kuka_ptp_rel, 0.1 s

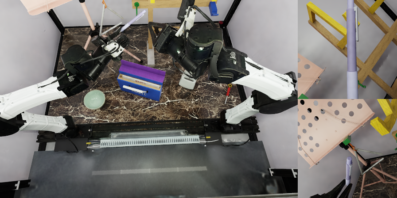R joints 82 85 108 -28 46 46, 194 -34 514, 83 56 -7, 37 -63 -68, 26. L joints -64 70 66 15 -29 52, 250 79 446, 81 -56 15, -30 -63 -72, 9. Camera -189 -3 878, 38 -1 -92, -4 -100 -1

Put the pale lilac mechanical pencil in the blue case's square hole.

R: PTP_REL {A1 -1.33, A2 0.83, A3 0.37, A4 0.99, A5 -1.41, A6 -0.40}
R: GRIP(26.9)
L: GRIP(0.0)
